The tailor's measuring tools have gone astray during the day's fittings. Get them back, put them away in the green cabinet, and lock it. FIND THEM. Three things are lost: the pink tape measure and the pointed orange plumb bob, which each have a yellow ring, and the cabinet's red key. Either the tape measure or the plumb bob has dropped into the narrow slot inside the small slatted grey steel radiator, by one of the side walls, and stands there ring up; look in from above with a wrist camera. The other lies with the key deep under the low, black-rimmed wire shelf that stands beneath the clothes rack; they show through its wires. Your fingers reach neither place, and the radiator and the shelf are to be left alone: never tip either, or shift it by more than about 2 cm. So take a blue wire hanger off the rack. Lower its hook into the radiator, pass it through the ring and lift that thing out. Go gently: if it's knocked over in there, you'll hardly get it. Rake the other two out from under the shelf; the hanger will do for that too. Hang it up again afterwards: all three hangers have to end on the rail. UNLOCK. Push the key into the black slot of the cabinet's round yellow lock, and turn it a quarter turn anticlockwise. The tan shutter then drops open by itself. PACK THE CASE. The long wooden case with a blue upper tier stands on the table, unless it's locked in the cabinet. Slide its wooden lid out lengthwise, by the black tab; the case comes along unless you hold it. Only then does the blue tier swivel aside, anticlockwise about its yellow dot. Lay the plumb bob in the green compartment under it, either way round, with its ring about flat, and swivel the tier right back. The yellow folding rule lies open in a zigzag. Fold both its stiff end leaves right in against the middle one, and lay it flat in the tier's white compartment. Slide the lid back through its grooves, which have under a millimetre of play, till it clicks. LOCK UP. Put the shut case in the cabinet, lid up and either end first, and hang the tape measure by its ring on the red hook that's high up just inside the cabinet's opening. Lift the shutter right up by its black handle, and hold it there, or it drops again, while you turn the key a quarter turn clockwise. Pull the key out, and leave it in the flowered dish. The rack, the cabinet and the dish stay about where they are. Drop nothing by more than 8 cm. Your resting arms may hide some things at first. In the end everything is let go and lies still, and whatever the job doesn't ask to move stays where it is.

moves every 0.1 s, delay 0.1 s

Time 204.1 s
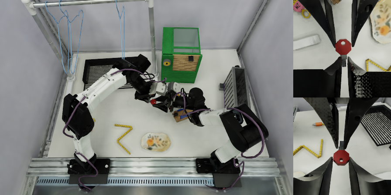C560 R497706360403503522522501597027 L497703362553583483472499404011

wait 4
L500500500500500500514
L500500500500500500508
L500500500500500500506
hold
hold
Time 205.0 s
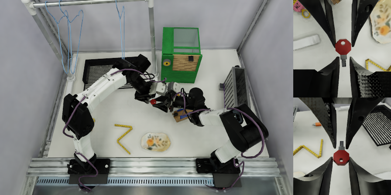C560 R497706360403503522522501598027 L497703362553583483472498404019

hold
hold
L500500500500500500518
L500500500500500500518
L500500500500500500513
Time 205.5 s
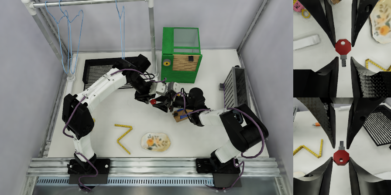C560 R497706360403503522522501598027 L497703362553583483472498404028

hold
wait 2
L492487502
L484475504
L471469503500499499500
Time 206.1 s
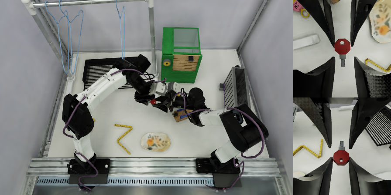C560 R497706360403503522522501598027 L496702361552584482473497404035

L463466504501497496500
L468476500500498496500
R504500503496503501490 L468485493499498494512
R508500506492507502490 L467498488497498493512
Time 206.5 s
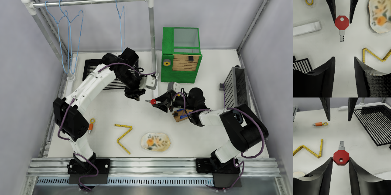C560 R497706360403503522522501598027 L487694363554583487477499403035

R511500508489510503490 L462506486496497493509
R510500510488512504490 L461505489498495491511
R508500510487513504490 L464504490500494489510
R506500510487514505490 L467506490500495488507
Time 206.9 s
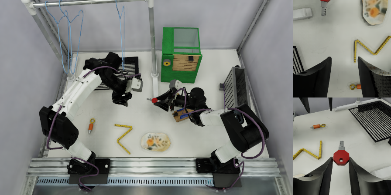C560 R499705362404503527527509596027 L473694359557581487484496401049

R505499511487514506490 L469509492501494487512
R505500511487515506490 L470512494502494487512
R503498511488514506490 L471514494502494487509
R502498511488515507490 L471514495503492485512
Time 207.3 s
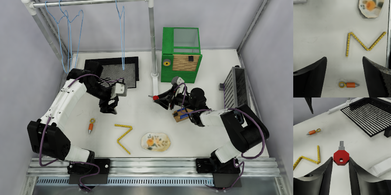C560 R500706366408504540540524589027 L458698353565575493495494400068

R501497511488515508490 L471515497504491484512
R501497510489514508490 L475514499504492484508
R502497511488515509490 L475514502505491483500
R502497513487517511490 L474513505507490482500
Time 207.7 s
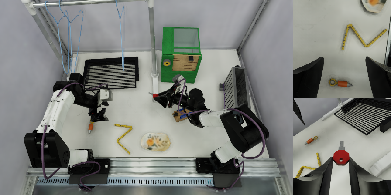C560 R500705369414504551548537579027 L447704350573568502509494401079

R502497510490514509490 L481510505506492485500
R503497511490515510490 L479507509508491485500
R504497513489516511490 L477505512509490484500
R504497514488519513490 L482504510507492486500
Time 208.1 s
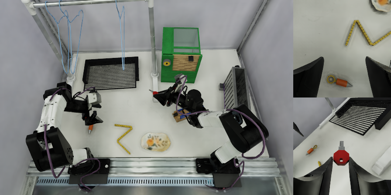C560 R500704372421504561555550568027 L437708352579559515521498402079

R504497515487520515490 L491503507503495489500
R505497515487521516490 L504500504502501492500
R506497516487521517490 L508498502500502493500
R508496516488521518490 L507500501499501493500
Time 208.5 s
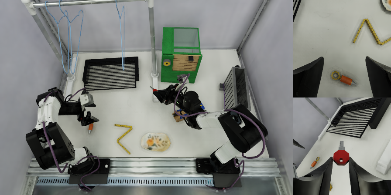C560 R500704376432504573558564551027 L432708354581554525528502404079

R508495516489521518490 L506500500498501493500
R509493516491522519490 L505501500498501494500
R509492516492522519490 L504500499498500496500
R510490516493522520490 L502499499
